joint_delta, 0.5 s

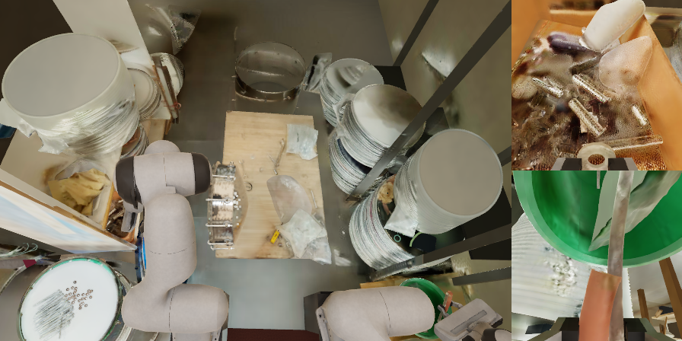R joints 6 -72 -124 -134 -33 126 112, 30 -618 66, 72 36 -60, -46 89 -2, 25. L joints -1 44 20 -138 -63 202 30, 357 568 77, 3 57 -82, 100 0 3, 15. Camera -13 57 1205, 44 0 -90, 2 -100 0

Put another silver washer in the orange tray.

R582425418602497530470493 L498574533557492477473496
